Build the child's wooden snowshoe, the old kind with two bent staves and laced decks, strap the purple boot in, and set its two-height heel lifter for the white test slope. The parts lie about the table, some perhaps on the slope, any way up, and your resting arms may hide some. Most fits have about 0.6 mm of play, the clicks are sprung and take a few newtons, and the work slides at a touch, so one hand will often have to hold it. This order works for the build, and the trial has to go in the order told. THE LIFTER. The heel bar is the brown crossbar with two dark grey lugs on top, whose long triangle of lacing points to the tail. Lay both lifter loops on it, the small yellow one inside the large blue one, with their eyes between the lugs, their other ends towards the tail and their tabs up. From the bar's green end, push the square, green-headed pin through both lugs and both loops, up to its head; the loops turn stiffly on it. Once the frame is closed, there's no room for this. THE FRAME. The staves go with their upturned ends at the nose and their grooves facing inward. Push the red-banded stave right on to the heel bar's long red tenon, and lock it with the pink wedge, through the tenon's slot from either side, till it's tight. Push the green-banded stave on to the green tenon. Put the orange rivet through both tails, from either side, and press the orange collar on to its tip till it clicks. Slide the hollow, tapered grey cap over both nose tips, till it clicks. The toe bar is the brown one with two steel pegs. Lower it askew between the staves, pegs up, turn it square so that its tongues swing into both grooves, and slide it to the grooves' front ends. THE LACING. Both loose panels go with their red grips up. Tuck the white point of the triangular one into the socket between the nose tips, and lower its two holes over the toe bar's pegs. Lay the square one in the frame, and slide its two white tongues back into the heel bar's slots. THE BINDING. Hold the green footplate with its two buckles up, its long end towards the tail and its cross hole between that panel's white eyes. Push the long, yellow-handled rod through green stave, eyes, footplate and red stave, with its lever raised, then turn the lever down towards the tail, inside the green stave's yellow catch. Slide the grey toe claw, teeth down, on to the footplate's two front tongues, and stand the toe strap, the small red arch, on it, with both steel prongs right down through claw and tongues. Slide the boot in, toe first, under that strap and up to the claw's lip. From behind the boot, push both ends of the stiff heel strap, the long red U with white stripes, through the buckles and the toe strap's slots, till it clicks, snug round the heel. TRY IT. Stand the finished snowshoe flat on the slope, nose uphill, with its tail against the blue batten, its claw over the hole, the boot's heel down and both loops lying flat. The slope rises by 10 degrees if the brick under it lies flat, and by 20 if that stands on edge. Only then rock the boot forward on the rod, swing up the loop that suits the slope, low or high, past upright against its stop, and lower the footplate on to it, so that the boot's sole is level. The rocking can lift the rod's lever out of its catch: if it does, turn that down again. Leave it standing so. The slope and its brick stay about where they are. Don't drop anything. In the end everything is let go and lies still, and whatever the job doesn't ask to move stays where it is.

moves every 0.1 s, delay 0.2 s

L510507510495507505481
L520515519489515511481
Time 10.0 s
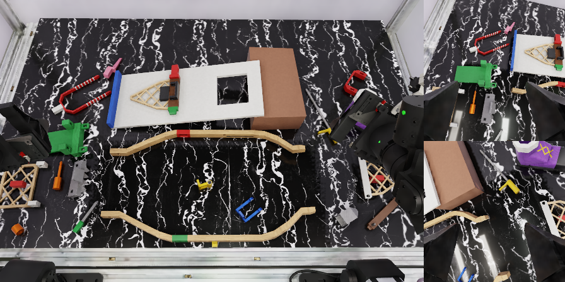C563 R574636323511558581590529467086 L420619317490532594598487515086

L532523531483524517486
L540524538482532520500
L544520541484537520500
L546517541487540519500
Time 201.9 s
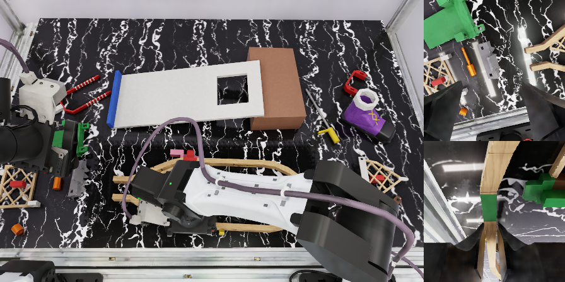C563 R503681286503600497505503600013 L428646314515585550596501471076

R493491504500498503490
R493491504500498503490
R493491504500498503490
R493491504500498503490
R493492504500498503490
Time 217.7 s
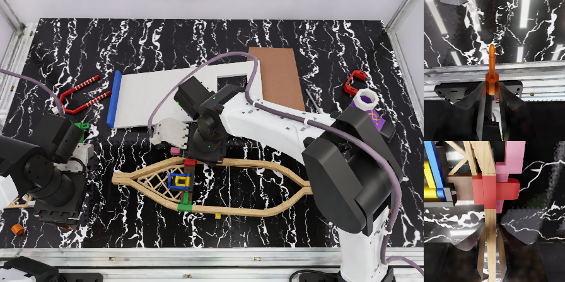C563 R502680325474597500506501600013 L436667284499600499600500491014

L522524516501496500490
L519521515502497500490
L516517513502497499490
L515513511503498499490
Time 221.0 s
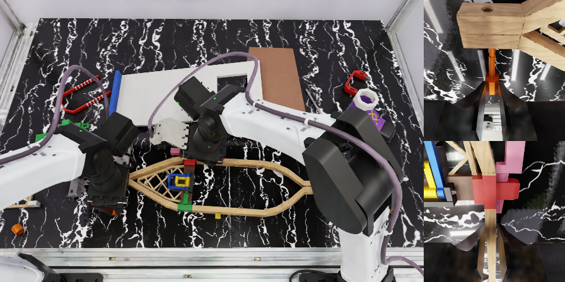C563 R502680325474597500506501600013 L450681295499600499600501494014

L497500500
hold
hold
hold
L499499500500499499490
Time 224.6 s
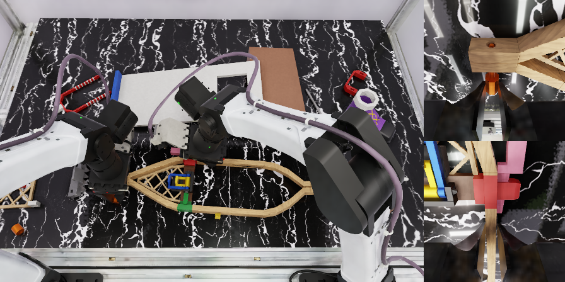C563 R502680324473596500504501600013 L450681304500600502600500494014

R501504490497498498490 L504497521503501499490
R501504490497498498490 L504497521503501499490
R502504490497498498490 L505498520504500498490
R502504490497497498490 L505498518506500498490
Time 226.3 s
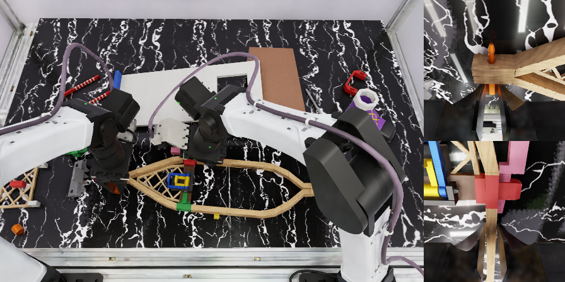C563 R502680324473596500505502600013 L449680307499600499600501492014

R502501502 L501500497
R502501502 L501499497
R502501502 L501500497
R502501502 L501500497
R502501502 L500500497
R501501501 L500500497
R501501501 L500500498
R502501502 L500500498
R502501502 L500500498
R502501502 L500500498
R502501502 L500500498
R502501502 L500500498
R502501502 L500500498
R501501501
R502503494498498498490 L503499509504501499490
R502504488496496498490 L504499518508501498490
R502505485495495497490 L506498524511502498490
R502505485495495497490 L506498525512502497490
R502505486495495498490 L506497525514503497490
R502505486496495498490 L506497525513503497490
R502505486495495498490 L506497525511502498490
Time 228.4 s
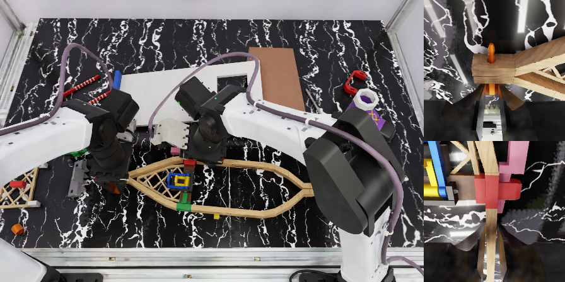C563 R502680324473596500505502600013 L449680307499600500600501491014

R502504489497496498490 L504497520508502499490
R502504492497497498490 L504498516506501499490
R501503495498498499490 L503498513505501500490
R501502497499499499490 L502498510504501500490
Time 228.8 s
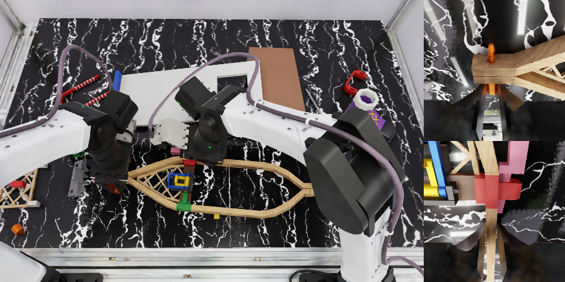C563 R502680324473596500505502600013 L449681307500600501600500490014

R501502499 L502499507503502500490
R502501500500500499490 L501499505501501500490
R502501502500501499490 L500499502500501501490
R502501502 L499499502
R502501502 L500499502
L499499502
L499499502
L499499502
L499499502
L500499502
L499499502
L499499503
L499499503
L500499503
L501499503
L500500503
L500500503
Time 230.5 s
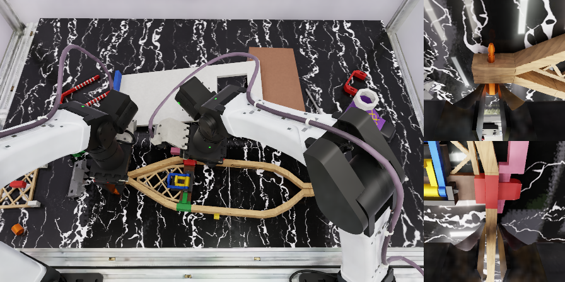C563 R502680324473596500505502600013 L449680307500600501599500490014

L499500503
L500500503
L500500503
L500500503
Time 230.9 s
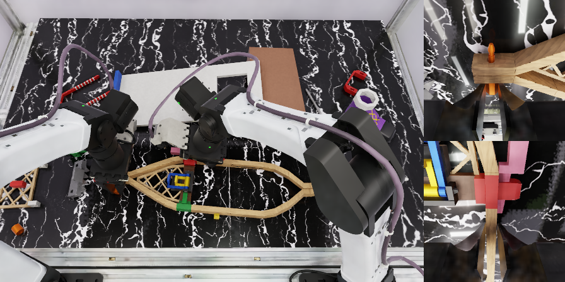C563 R502680324473596500505502600013 L449680307500600500599501490014

L500500503
L500500503
L500500502
L501500502
L501500502
L501500502
L500500502
L500500502
L500500502501500500514
L501500502501500500514
L501500502501500500513
L498502496
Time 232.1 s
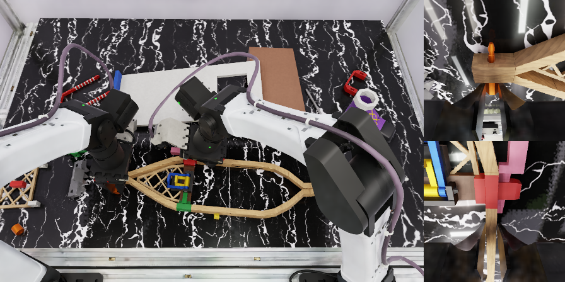C563 R502680324473596500505502600013 L449680308500600501599500490021

L496503493
L496503493
L496503493
L496503493
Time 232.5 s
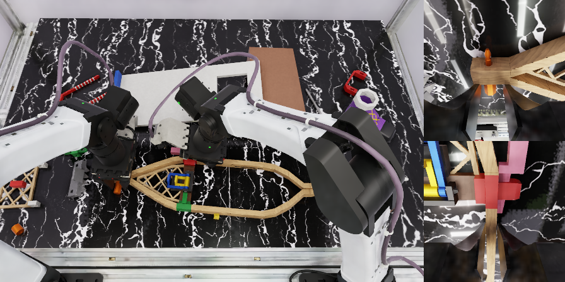C563 R502680324473596500506502600013 L450679310501600503599500490027

L497503493
L498493494
L499482496
L498469497
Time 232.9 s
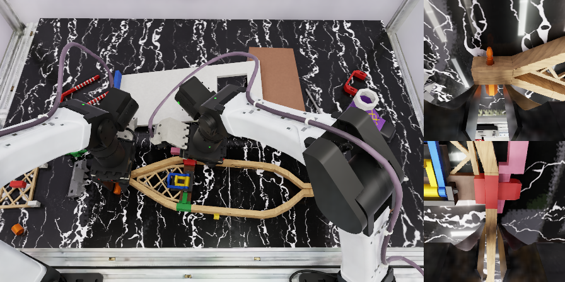C563 R502680324473596500506502600013 L449680308500600502599500490027

L497457499500499499500
L484463494501490499500
L469474486500482499500
L450489474498472500500
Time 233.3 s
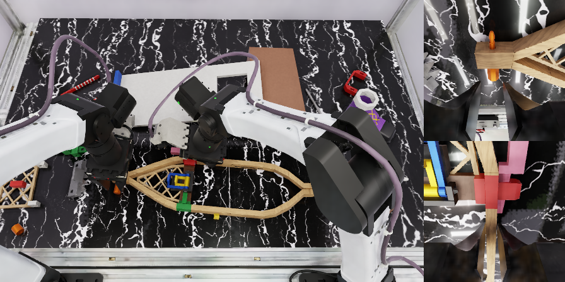C563 R502680324473596500506502600013 L449672308500600503600500491027

L439499466496465500500
L436502464496462500500
L437502466497462500500
L439502468498462499500
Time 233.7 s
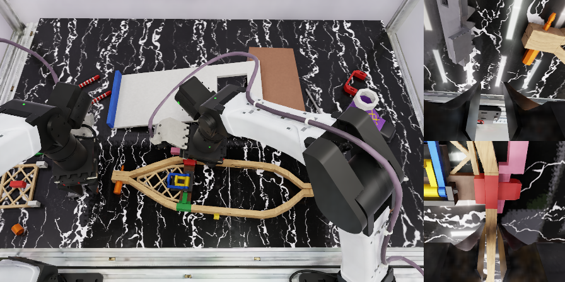C563 R502680324473596500506502600013 L431670301500600502597500524027

L440503468498463499500
L443503468498466499500
L447502470498470499500
L458502476498478499500
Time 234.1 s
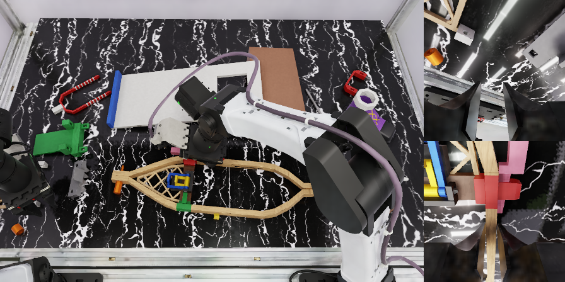C563 R502680324473596500506502600013 L409671292499600502576500565027

L467502481499484499500
L482501489499493499500
L492501496
L497500501
